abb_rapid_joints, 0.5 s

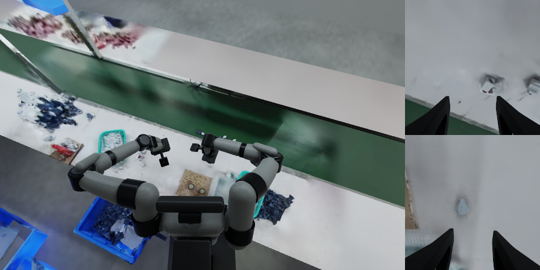R joints -53 31 -72 -107 38 79 -15, 366 -65 66, 1 -1 -100, 94 -34 2, 35. L joints -59 64 -76 -111 -50 -18 -55, 411 208 101, 25 8 -97, -33 94 -1, 42. Camera -136 -44 1198, 50 2 -86, 0 -100 -2
T_ROB_R: MoveAbsJ [-53.2,30.5,-72.2,-106.6,38.3,78.9,-14.7], vmax, fine, tool0;
T_ROB_R: g_MoveTo 35.4;
T_ROB_L: MoveAbsJ [-59.5,64.5,-75.6,-110.7,-49.9,-17.8,-55.0], vmax, fine, tool0;
T_ROB_L: g_MoveTo 42.3;

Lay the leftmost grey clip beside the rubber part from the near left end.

T_ROB_R: MoveAbsJ [-51.4,30.0,-73.3,-105.6,42.1,77.1,-9.7], vmax, fine, tool0;
T_ROB_R: g_MoveTo 36.2;
T_ROB_L: g_MoveTo 43.0;
